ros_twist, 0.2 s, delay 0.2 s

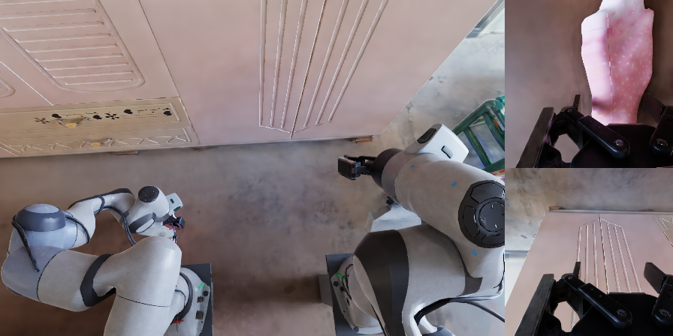R 247 -202 805, 50 1 -86, -1 100 0, 88. L 262 403 12, -18 3 -98, 23 97 -1, 88. Camera 31 47 1445, 31 -1 -95, -7 -100 -1

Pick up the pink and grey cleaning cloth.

right_twist: {linear: {x: 0.000, y: 0.000, z: 0.000}, angular: {x: 0.00, y: 0.00, z: 0.00}}
right_gripper: {position: 0.088}
left_twist: {linear: {x: 0.003, y: 0.002, z: 0.001}, angular: {x: 0.00, y: 0.00, z: 0.00}}
left_gripper: {position: 0.088}
